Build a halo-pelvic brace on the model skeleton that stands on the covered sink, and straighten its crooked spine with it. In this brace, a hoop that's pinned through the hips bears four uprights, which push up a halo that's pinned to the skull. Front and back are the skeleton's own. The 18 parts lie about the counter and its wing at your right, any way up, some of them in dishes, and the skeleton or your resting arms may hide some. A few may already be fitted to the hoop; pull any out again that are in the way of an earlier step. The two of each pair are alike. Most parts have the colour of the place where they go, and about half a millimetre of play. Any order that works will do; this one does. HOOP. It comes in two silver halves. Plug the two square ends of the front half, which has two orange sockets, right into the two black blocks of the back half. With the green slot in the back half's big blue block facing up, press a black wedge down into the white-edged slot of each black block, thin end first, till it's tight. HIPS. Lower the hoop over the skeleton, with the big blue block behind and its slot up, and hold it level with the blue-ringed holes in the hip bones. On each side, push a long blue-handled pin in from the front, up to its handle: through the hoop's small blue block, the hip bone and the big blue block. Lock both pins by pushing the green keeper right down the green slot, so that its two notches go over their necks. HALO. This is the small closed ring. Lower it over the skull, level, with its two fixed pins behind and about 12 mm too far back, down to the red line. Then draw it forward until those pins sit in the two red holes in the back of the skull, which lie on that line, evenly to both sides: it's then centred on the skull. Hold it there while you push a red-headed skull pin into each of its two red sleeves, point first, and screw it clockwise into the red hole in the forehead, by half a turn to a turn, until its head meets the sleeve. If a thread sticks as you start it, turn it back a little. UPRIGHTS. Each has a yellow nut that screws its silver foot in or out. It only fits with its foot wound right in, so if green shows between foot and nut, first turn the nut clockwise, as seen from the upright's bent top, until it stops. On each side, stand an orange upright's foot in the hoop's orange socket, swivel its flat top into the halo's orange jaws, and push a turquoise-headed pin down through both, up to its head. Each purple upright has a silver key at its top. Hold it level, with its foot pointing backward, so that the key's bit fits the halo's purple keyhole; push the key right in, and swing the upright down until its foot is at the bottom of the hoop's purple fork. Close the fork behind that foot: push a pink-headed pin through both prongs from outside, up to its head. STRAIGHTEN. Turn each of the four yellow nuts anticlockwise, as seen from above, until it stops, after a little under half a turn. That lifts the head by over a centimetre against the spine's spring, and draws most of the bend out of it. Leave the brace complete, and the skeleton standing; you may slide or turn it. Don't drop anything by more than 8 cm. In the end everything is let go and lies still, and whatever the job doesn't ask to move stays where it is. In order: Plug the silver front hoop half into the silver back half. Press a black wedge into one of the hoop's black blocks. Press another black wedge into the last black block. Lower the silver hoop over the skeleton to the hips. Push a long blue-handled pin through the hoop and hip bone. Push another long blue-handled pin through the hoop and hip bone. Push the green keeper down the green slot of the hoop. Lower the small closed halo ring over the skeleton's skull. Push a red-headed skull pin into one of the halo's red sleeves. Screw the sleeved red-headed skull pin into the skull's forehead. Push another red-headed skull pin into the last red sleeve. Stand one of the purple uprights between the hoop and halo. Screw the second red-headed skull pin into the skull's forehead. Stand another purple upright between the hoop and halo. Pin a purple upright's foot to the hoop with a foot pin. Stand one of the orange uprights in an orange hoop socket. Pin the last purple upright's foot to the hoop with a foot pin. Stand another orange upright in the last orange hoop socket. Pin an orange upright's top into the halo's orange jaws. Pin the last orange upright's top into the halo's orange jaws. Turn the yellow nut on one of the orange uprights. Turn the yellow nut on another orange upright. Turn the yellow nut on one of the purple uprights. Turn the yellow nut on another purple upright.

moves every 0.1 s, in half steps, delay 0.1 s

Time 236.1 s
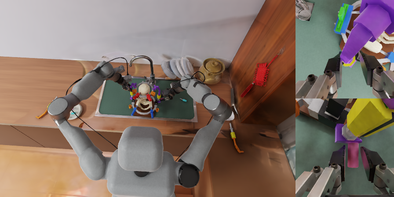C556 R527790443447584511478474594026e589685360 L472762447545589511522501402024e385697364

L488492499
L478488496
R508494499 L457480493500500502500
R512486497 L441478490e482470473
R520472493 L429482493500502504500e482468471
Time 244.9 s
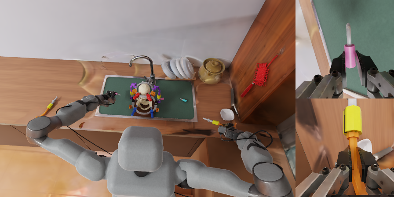C556 R627771378504575566520434573012e599652267 L439788458537559571474580447014e364701338

R440476533501464482490 L589506507518508493490
R440478533503466484490 L564502497510506495490
R438478533503466486490 L549504486
R429474537503460482490 L525500492
R419472542504454478490 L514498495
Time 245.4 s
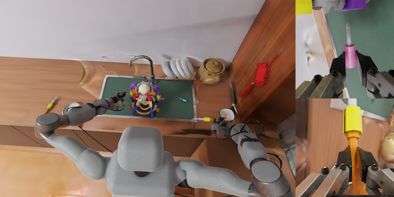C556 R612765386495575566485434573012e599651269 L457789458543550575475586457014e368706346

R397468550508444475490
R382464557510438473490
R376464559514436471490
R374464557516436471490e534522530
R369468552518438473490e539528537
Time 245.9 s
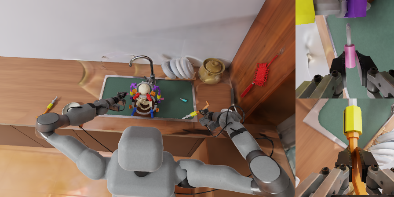C556 R586757399479573565435440547012e602653274 L458789458543550575475586457014e368706347

R371468552520438472490
R369472548522436472490
R367472546526436472490
R367476542528436472490
R367478540530434472490e510512581
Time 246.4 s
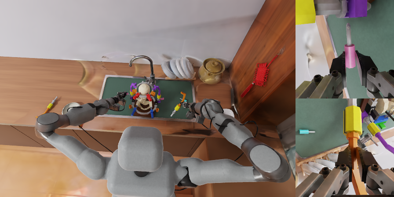C556 R555750411462568562409459490012e608656288 L458789458543550575475587457014e368706347

R372482534534436473490e504510580
R376484529536440475490
R397494518530448478490
R415496510527456482490
R446508508517472491490
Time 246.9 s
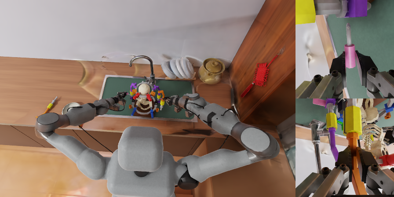C556 R526747418446562557423492437012e607656306 L458789458543550575475587457014e368706347

R466520503510484495490
R484518501506492498490
R488508499
R492502501
R494500500
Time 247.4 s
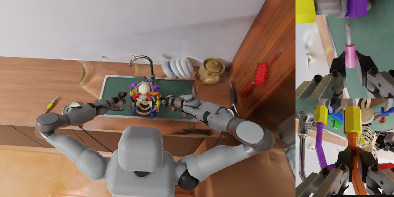C556 R520750419443560555430499428012e605656312 L458789458543550575475587457014e368706347

R496498500
R498496500
R498496500
R498496500
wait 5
R500508498
R500518498502498500490 L502502498500502500490
R502528498 L502502496
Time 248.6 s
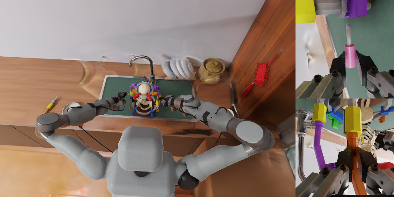C556 R519750419442559556431500428012e605656313 L458789458543550575475587457014e368706347

R504532498 L502502496
R502534498 L506502496
R502536498 L508502493
R502526498 L508502493
R502522498 L508500493
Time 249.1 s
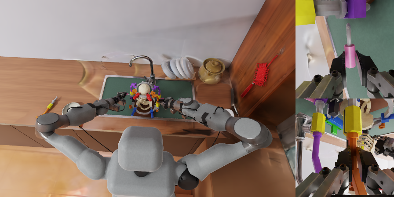C556 R519757419442559556431500427013e605658316 L458789458543550575475587457014e368706346

R502522500 L508500495
R502522498 L508500495
R502518498 L508502495
R502514500 L508502495
R502510500 L510500495
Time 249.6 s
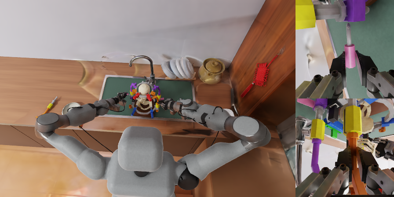C556 R519760419441559556431500427013e605659318 L458789457543550575475587457014e368706346

R502508500 L512502493
R502506500 L516502493
R502504500 L516502493
R502504500 L512500493
R502504500 L508500495
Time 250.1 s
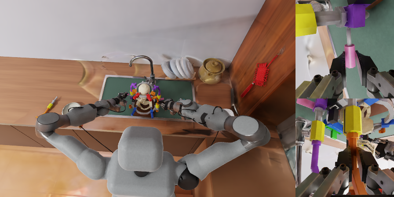C556 R519761419441559555431500427013e605659319 L460789456543550575475587457014e368706347

R502504500 L508502495
R502504500 L506502496
L506502496
L506502498
L506502498
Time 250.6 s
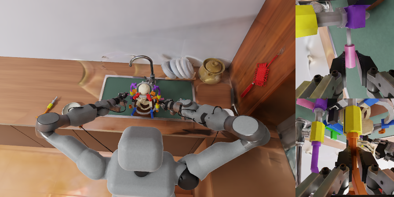C556 R519761419442559555431500427013e605659319 L460789456543550575475587457014e368706347

L504502498
L502502498
hold
hold
hold
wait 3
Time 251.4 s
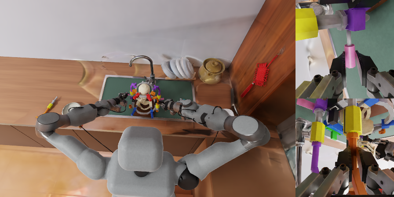C556 R519761419442559555431500427013e605659319 L461789456544550575475587457014e368706347

hold
L504500498500502500490
L508500495
L508500497500504500490
L506500498
L502500500
L502500500
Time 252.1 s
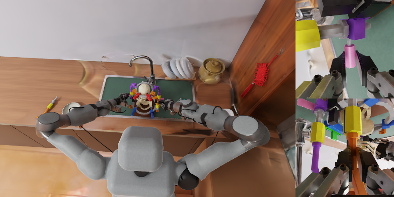C556 R519761419442559555431500428012e605659319 L463789455546550573474587457014e369706348

L506500498
L508500497
L508498497
L508498495
L510500493
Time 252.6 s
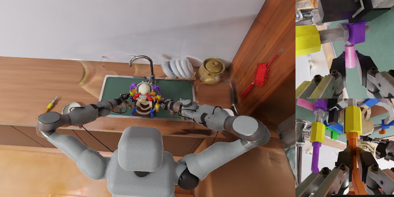C556 R519761419442559555431500427012e605659319 L464789454545550574474587457014e369706348

L508500495
L506500498
L508500497
L506500496
L506500496
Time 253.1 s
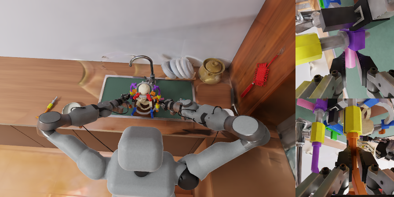C556 R519761419442559555431500427012e605659319 L466789453545550574474587457014e369706349

L506500496
L506500496
L506500496
L506500496
L506500498
L506500498
L506500498
L504500498
L504500496
L506500498
L506500498
L504500498
L502500498
L502500498500502500514
L502500498500502500513
L500500500500500500510
L491498509
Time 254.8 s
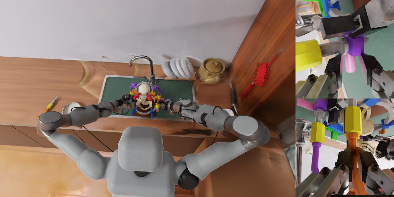C556 R519761419442559555431500427012e605659319 L467789452546550573474587457024e369706349

L491498509
L490496507
L492496507
R500498500500504500490 L488492497
R502498500500508502490 L481486487
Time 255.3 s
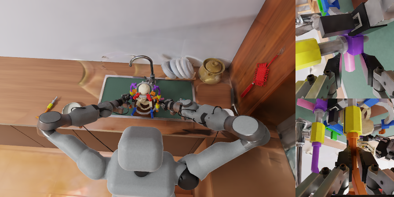C556 R519761419442559556431500428012e605659319 L467789452546550573474586457025e369706348

R500500498500514502490 L466482474500496496500
R500500498500520502490 L453480465498494494500
R498500496500520500490 L421488466495486490500
R498500496500520500490 L400490471493480486500
R498500496500522500490 L382500473491476487500e456540387
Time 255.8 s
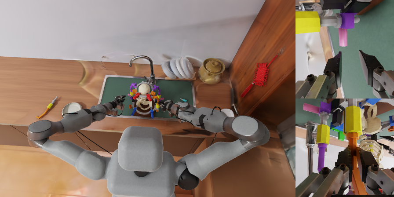C556 R520761419450559564421500439012e604658319 L453786446542550575482586453025e361708333

R498500496500524500490 L380498475493474484500e463542384
R498500496500522500490 L378500473493474482500
R498502496500522500490 L378500473491474485500
R498502496500522500490 L376500475491474485500
R498502496500522500490 L376494479495474484500
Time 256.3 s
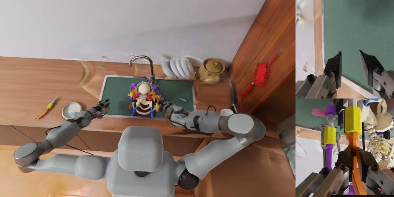C556 R520761419465559573410500457012e600656323 L422787438532552579505583444025e354715306

R498502496498522500490 L370496480495472484500
R498502496498522500490 L372498477493472484500
R498500496500524500490 L370496478493472484500e506492439
R498502496500524500490 L370494478493474486500e506484449
R498502498500522500490 L368502476491474489500
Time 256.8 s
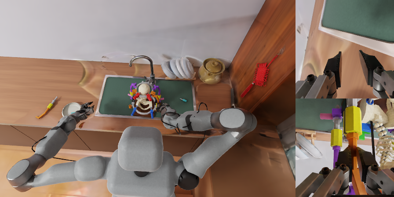C556 R520761419481559578403499477012e592653330 L391787432521554582530576442025e354718287

R498500498500522500490 L368504474491472487500
R498500500500522500490 L368502474493472484500
R498500500500524500490 L368498476493474484500
R500500500500524500490 L368496478493474486500e503482486
R498500500500522500490e471512536 L366496478493472486500e502476494
